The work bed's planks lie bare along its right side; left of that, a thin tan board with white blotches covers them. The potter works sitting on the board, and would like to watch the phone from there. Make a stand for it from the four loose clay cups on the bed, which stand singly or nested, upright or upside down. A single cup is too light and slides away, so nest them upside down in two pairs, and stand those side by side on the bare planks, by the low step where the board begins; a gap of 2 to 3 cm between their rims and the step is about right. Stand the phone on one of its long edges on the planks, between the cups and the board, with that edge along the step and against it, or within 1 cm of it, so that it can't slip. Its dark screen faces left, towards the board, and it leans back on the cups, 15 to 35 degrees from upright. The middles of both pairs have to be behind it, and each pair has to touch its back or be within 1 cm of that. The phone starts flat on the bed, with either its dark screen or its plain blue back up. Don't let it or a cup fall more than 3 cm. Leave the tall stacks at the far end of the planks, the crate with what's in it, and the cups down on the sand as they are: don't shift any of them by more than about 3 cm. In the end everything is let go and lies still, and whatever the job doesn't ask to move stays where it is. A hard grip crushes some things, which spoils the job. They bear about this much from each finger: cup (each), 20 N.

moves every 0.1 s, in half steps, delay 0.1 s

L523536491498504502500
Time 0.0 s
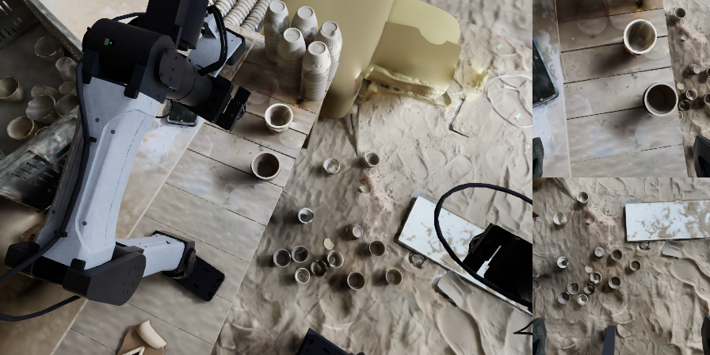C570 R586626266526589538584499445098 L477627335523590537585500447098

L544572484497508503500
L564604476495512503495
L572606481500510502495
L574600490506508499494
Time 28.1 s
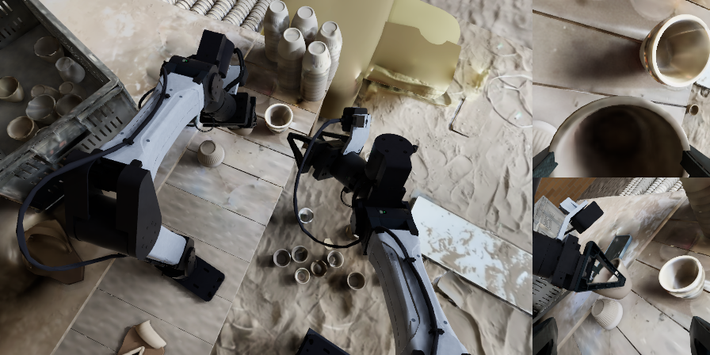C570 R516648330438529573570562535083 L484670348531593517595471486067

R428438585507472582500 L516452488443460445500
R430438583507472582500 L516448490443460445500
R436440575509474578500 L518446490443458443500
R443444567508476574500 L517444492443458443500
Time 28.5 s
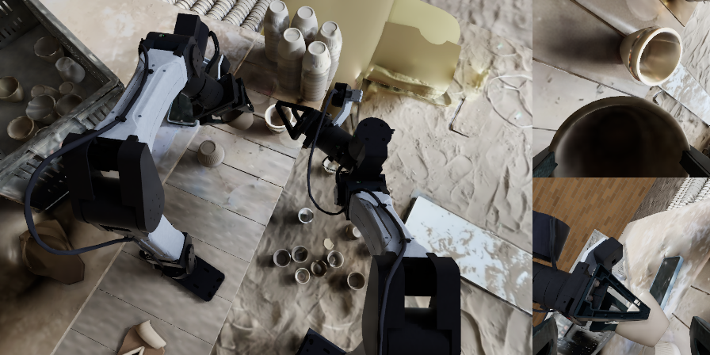C570 R507647345426502567537584539083 L483665349550586505585450516067

R456450544506480558500 L517440492442456441500
R469456525507486541500 L518438496444456440500
R483464508505490525500 L518436498444456440500
R491474504505496515500 L516434501444456438500
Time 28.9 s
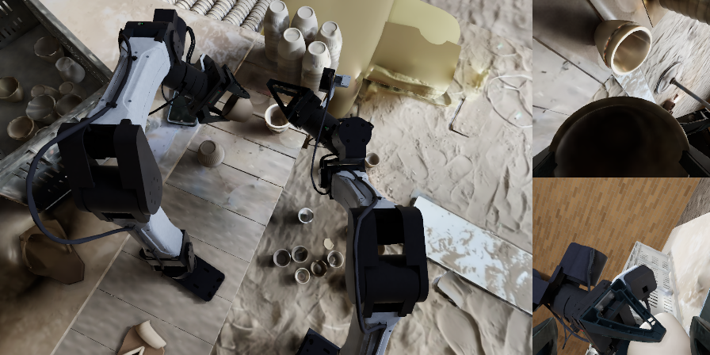C570 R501643353423481561510590542083 L483659350569572500564439547067

R493490508502498508500 L515432505444456438500
R494504509 L512430510444454438500
R494508511 L512430510446456438500
R494508511 L510432510446456438500
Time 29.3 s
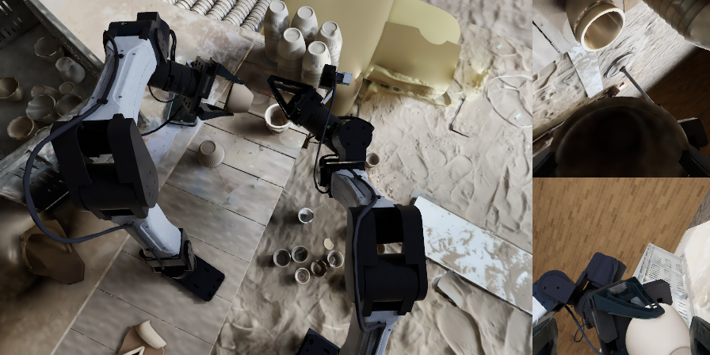C570 R501639352423476559505590544083 L483652352584554503535441573067

R494508509 L509442506454464448500
R495508505 L507444505466472456500
R497504503 L507446503483484469500
L506456499491490475500
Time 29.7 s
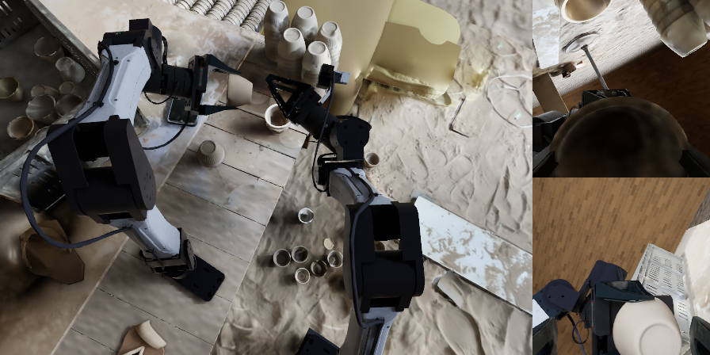C570 R500640353423476559505590543083 L483649353591541509512454588067

L505464497496496480500
L503470495497498484500
L503472495499498486500
L503472495499498486500
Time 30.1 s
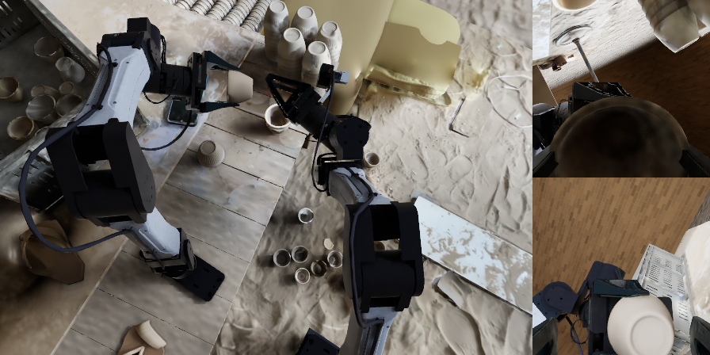C570 R500640353423476559505590543083 L484647354592537511507456590067

L503476495499498488500
L503482495500500492500
L501490496
hold
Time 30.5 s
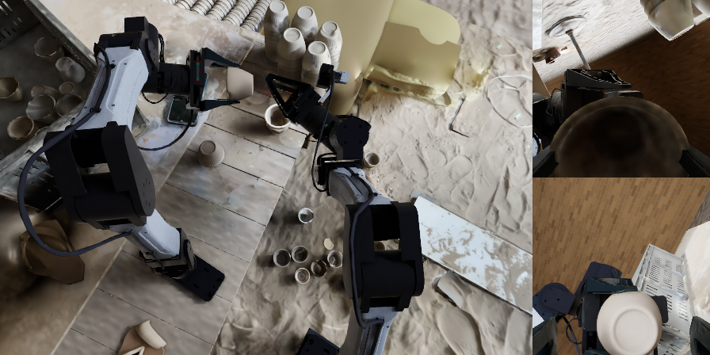C570 R500640353423476559505590543083 L484643353594532512504456590067

hold
hold
hold
hold
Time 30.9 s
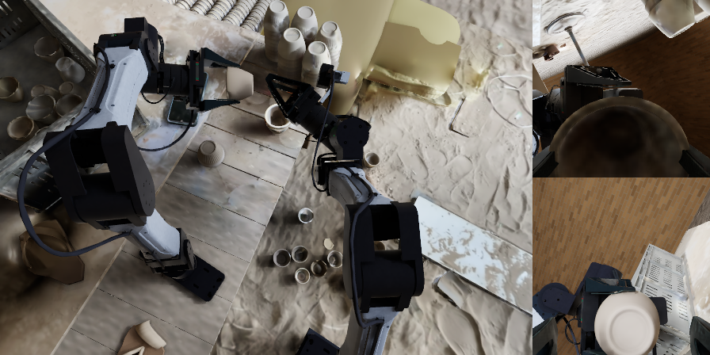C570 R500640353423476559505590543083 L484643353594531511503457590067

R474506502
R447510501
R421512503
R411510503
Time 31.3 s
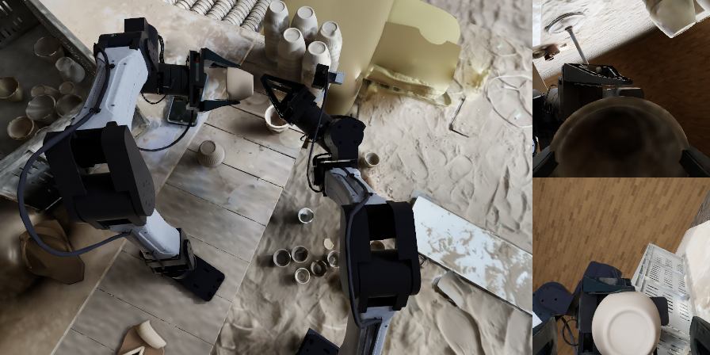C570 R495641353423476559504590543083 L484643353594531511503457590067

R426506506
R445504510500506498500
R470504513500508498495
R484504512500508498495
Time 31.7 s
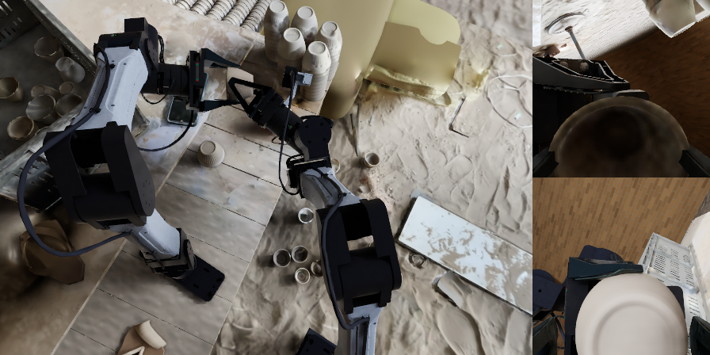C570 R482641353422476557504590543083 L484643353594531511504457590067

R494504509
R500504508
R499502504
hold
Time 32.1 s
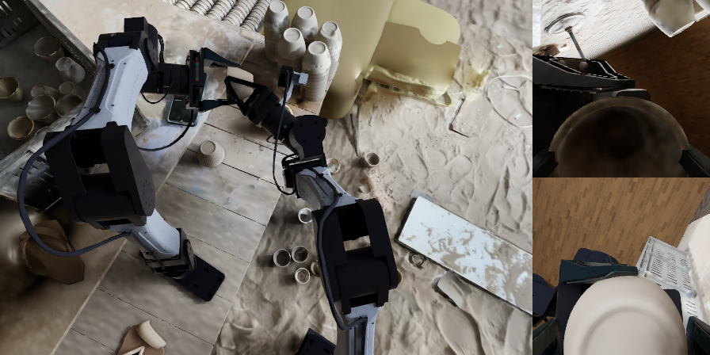C570 R481642354423477559505590542079 L484643353594531511504456590067

R498500502500500500495 L500504502
R498500500500500500495 L500504502
R498500500500500500494
R498502500500500500494
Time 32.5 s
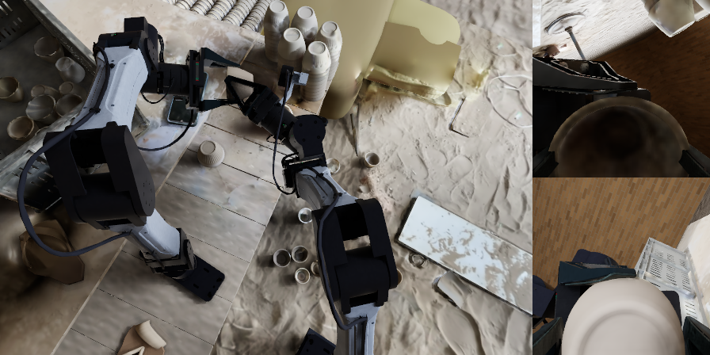C570 R481642354423477560506590542075 L484642353594531511504456590067

R498502500500500500494
R500500500500500500494
R500500500502500500494
R500500500500500500495
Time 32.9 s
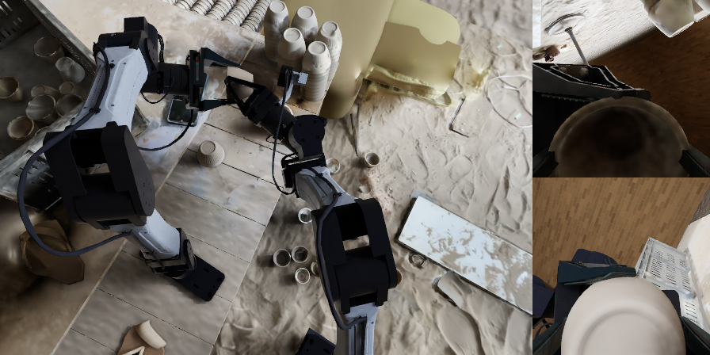C570 R480642354423477560506590542067 L484643353594531511504456590067

R500500500500500500495
hold
R500500500500500500507
hold
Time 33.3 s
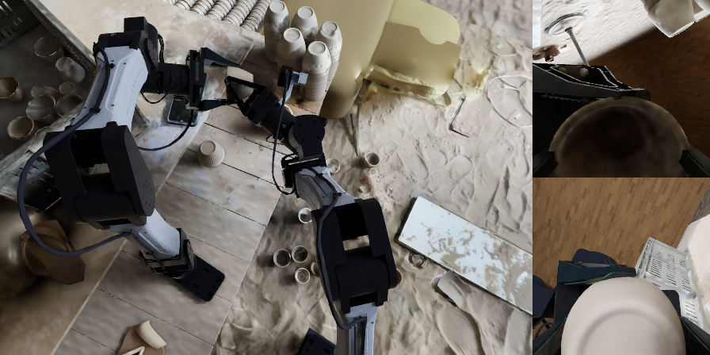C570 R480642354423477560506590542066 L484643353594531511504456590067

hold
hold
L500502500500500500521
L500502500500500500522
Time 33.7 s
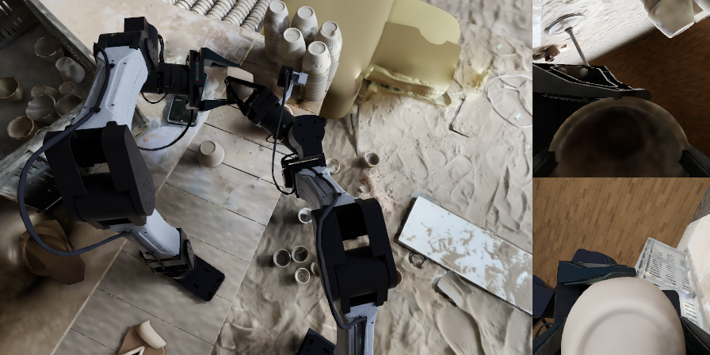C570 R480642354423477560506591542066 L484643353594531511504456590071

L500502498500500500513
R500496498
R502494498
R502494498
R502494498
R502494498
R528496496502500498500 L491498498
R554496493503498495500 L481496498
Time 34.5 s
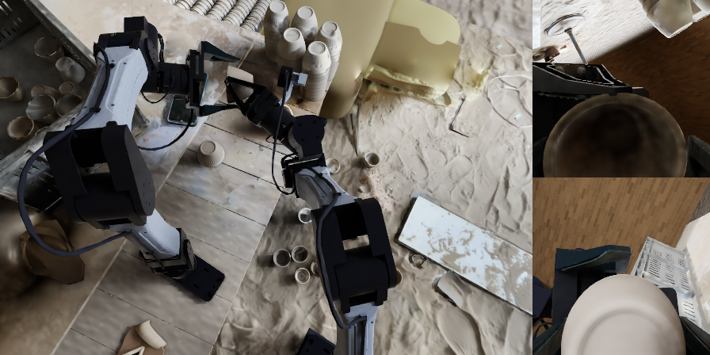C570 R480643354423477560506591542066 L484643353594531512504456590088

R550506483504496481500 L468502511507506513500
R544514476505494466500 L458508525517512523500
R504520462507488445500 L453522541529520541500
R471518451510484432500 L450536545534526552500
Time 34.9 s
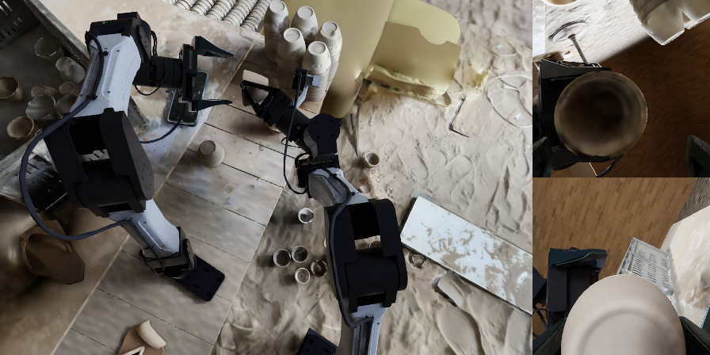C570 R489648355423486562515590540066 L480643357593536511508453588088

R451526445512480424500 L447546550538530561500
R447546444509480418500 L444552553539532565500
R450564447505482417500 L440556554539534569500
R457566452502484416500 L440558554539534569500
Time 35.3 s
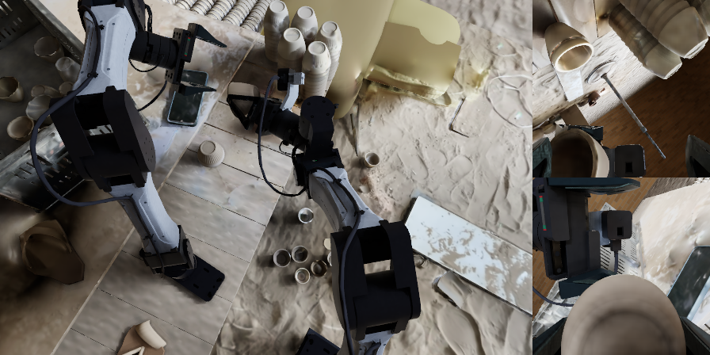C570 R483650350418507557539579547066 L474647366583555509529443577088

R466558454504486415500 L437558559540534571500
R472548455508486414500 L439556560542536571500
R476544454508486414500 L439554568544536572500
R478544454508488412500 L436552575546536572500
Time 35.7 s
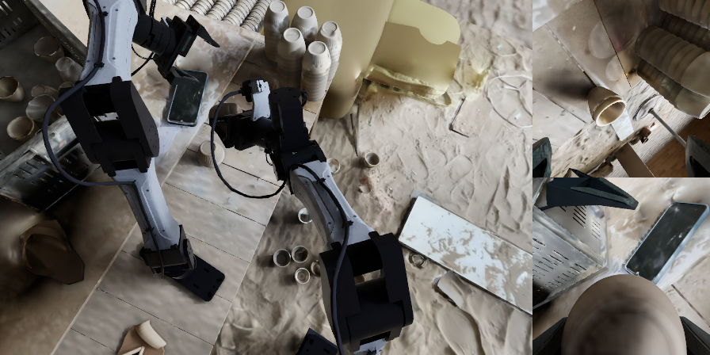C570 R474662344424543549565554553066 L464656377561578511561444557088

R480544453508488412500 L431552580547534574500
R483546457508490412500 L429548589548534573500
R492560463504492423500 L429544591548534573500
R502580471502496432500 L431542590548532572500
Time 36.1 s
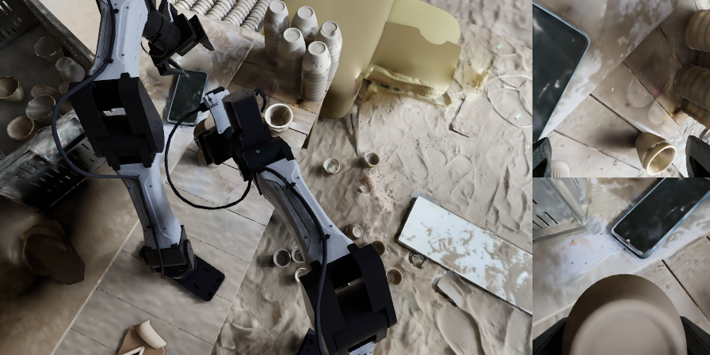C570 R466666337443567548576521561066 L457663386537591520584459535088

R516588480496500452500 L445536575539526557500
R522582489493502467500 L456526561530520547500
R522548495496504482500 L469506546523514532500
R516526497496502491500 L478502533517508521500
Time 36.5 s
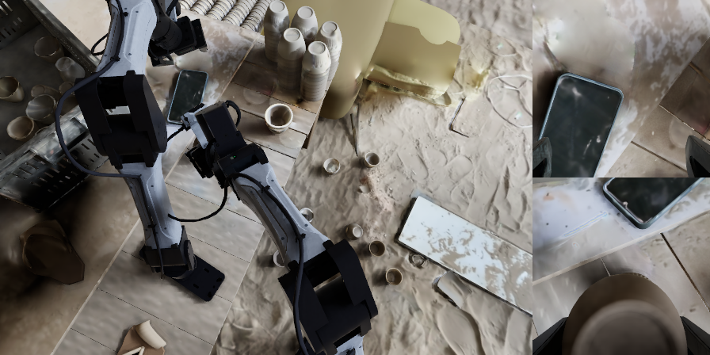C570 R464676334458577547577503564066 L451668393519594529595475520088

R513516495497502497500 L487502523511506514500
R511516494 L489502517508504510500
R509516492 L491500514508504509500
R509514492 L493500514506502507500
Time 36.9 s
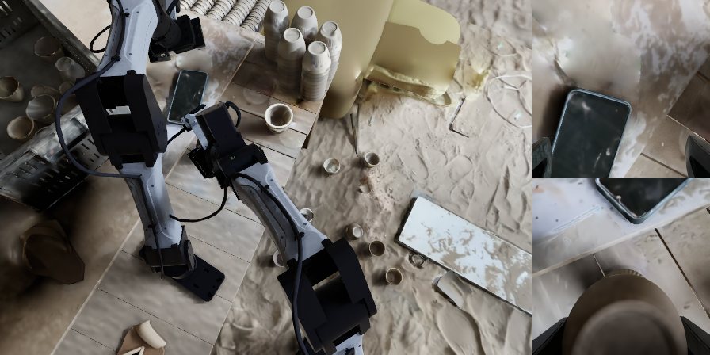C570 R465678334461578548577500564066 L449669396514593533596479516088

R505508495 L494500511506502507500
R502502498 L498498509505502505500
L499498506
hold
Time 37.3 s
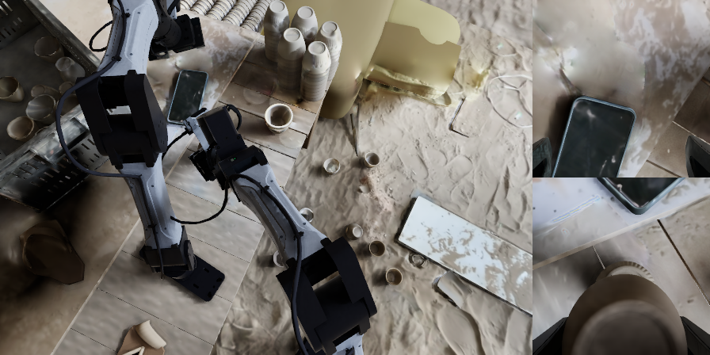C570 R466680333461580547577500564066 L448669397512593535597482515088

hold
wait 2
R487506517
R475514534
R468526544
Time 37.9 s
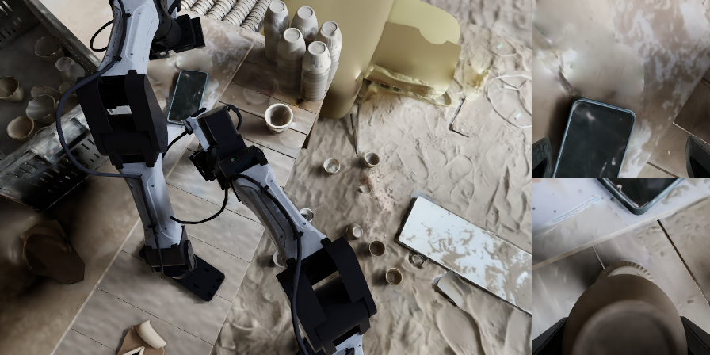C570 R466680334461579547577500563066 L448669397512593536597482514088

R468538540
R482548520
R488550511
R491544508
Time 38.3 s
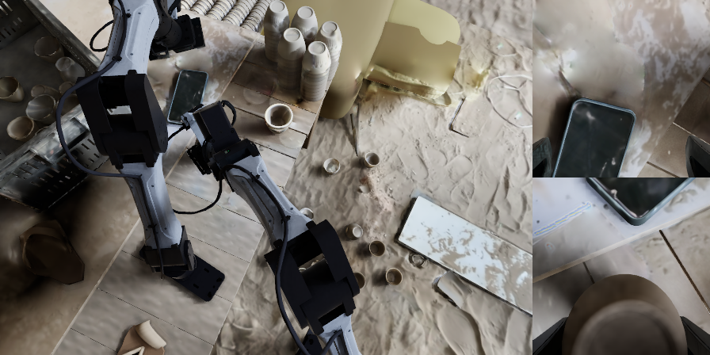C570 R463686339462580546578501563066 L448669397512593536597482514088

R493546506
R496544501
R498538500
R496526499
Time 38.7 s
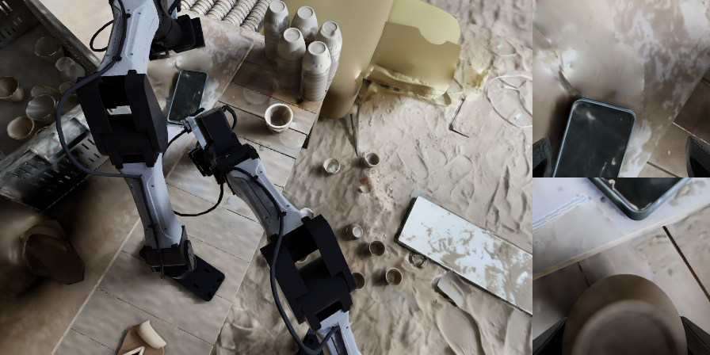C570 R462691340461579547578500563066 L448669397512593536597482514088

R494516501
R496514501
R498518498
R498518498496502499514
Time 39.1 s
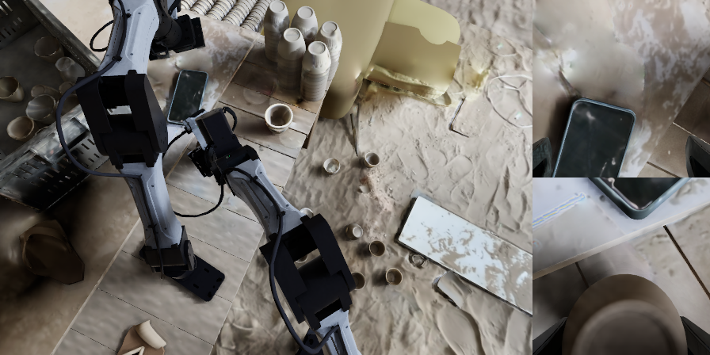C570 R462691340461578548578500563066 L448669397512593536597482514088

R497518497496502499513
R499512496498500498508
R498506498
hold
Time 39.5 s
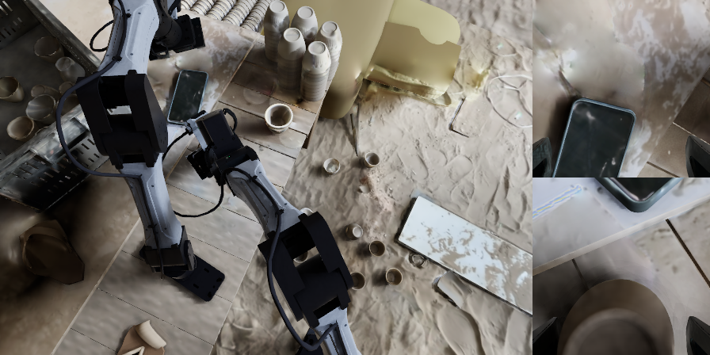C570 R462694340461579547578501562079 L448669397512593536597482514088

hold
R507468486 L539494473500512502500
R517436476 L580490446501526506500
R533402462500500500500 L621482425504540511500
R545368453504502501500 L640462427513550512500
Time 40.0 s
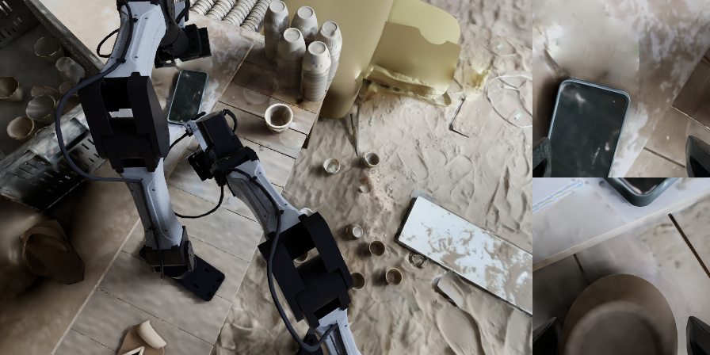C570 R463693338462580546578501563079 L455672390512594531598484509088

R572350452514510507500 L637454432519552512500
R593360447521516510500 L627462434517550513500
R623382445523526511500 L622472431515548513500
R634392455530532514500 L622478431513548514500
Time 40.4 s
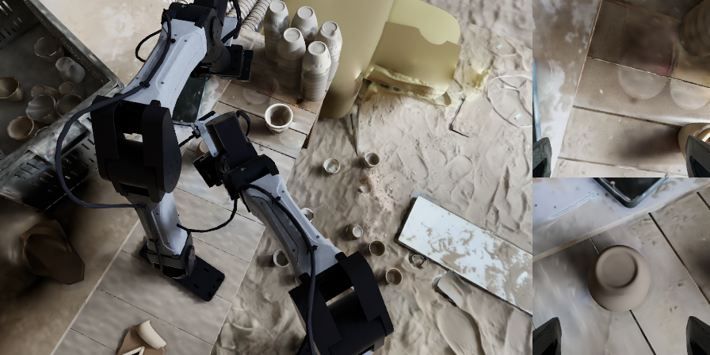C570 R473675329462577551580501560079 L480667376517594530597489480088

R635388461534534517505 L622482431511546514500
R631382464539534518505 L620482431511546512500
R627380465541534520505 L589502448510536510500
R625382463541532518500 L559522461508524509500
